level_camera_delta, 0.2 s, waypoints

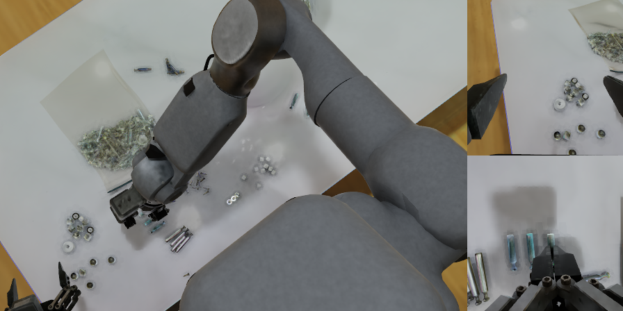R -193 1399 104, -21 97 -15, -59 -1 81, 5. L -370 1225 -25, -28 57 77, 94 -1 34, 88. Camera 1420, 0 99 16, 100 0 0

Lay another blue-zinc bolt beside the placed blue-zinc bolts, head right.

R501511496499500500495
